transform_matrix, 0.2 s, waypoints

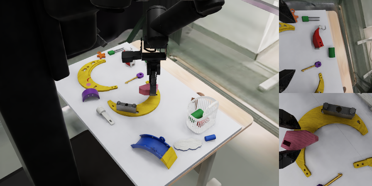R 298 -15 58, 1 0 -100, 60 80 0, 51. L 244 267 177, 55 -15 -82, -26 -97 0, 107. Camera -320 -720 898, 45 58 -68, 79 -61 0
right matrix: -0.799 0.601 0.007 0.298 0.601 0.799 0.001 -0.015 -0.005 0.005 -1.000 0.058; gripper: 0.051
left matrix: 0.792 -0.261 0.553 0.244 -0.212 -0.965 -0.153 0.267 0.573 0.004 -0.819 0.177; gripper: 0.107

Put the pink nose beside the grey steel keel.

right matrix: -0.817 0.576 0.006 0.301 0.576 0.817 0.002 -0.015 -0.004 0.005 -1.000 0.055; gripper: 0.010
left matrix: 0.792 -0.261 0.552 0.244 -0.212 -0.965 -0.152 0.267 0.573 0.004 -0.820 0.177; gripper: 0.108
